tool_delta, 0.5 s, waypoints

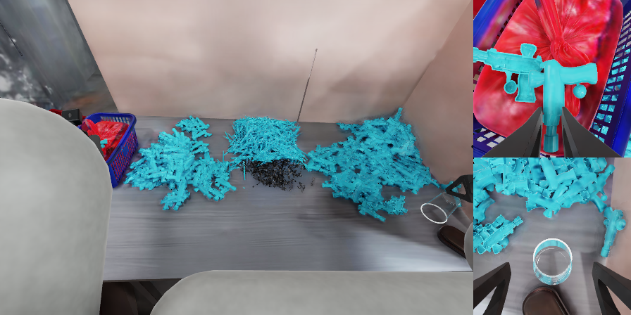R 612 512 378, -9 86 49, 99 0 17, 74. L -437 499 504, -22 73 64, 95 1 32, 17. Base. Camera 642, 0 72 69, 100 0 0

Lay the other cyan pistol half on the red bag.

R500500500500500500501 L492500505500499501515 B500500500
